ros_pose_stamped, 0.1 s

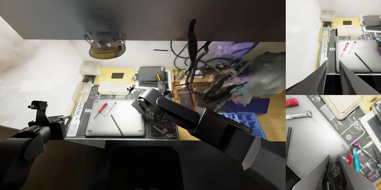R 464 44 58, 23 26 -94, 75 -66 0, 23. L 353 336 172, 72 -1 -70, -1 -100 0, 30. Base. Camera 219 26 594, 50 0 -87, 0 -100 1
right_pose: {position: {x: 0.4639, y: 0.0441, z: 0.0585}, orientation: {x: -0.896, y: -0.407, z: -0.162, w: 0.073}}
right_gripper: {position: 0.0234}
left_pose: {position: {x: 0.3526, y: 0.3363, z: 0.1718}, orientation: {x: 0.921, y: -0.004, z: 0.389, w: 0.001}}
left_gripper: {position: 0.0296}
base: {forward: 0.0000, left: 0.0000, turn_left: 0.000}

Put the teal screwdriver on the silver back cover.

right_pose: {position: {x: 0.4706, y: 0.0258, z: 0.0597}, orientation: {x: -0.882, y: -0.432, z: -0.165, w: 0.087}}
right_gripper: {position: 0.0243}
left_pose: {position: {x: 0.3528, y: 0.3363, z: 0.1719}, orientation: {x: 0.921, y: -0.005, z: 0.389, w: 0.001}}
